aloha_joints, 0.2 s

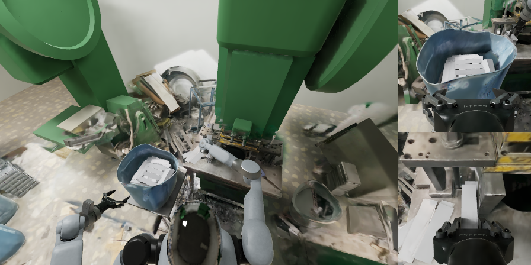R joints 16 81 -68 53 145 -18 66, 727 -83 115, 44 -16 -88, -34 -94 0, 36. L joints 143 -53 -113 -122 -51 34 51, 297 469 283, 75 -28 -60, -36 -93 -2, 102. Camera -69 -19 1238, 67 2 -74, 1 -100 -2
[2.493, -0.927, -1.966, -2.123, -0.894, 0.589, 0.890, 1.00, 0.281, 1.408, -1.195, 0.932, 2.539, -0.310, 1.152, 0.35]

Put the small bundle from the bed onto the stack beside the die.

[2.493, -0.927, -1.966, -2.123, -0.894, 0.589, 0.890, 1.00, 0.271, 1.434, -1.202, 0.834, 2.526, -0.357, 1.107, 0.20]
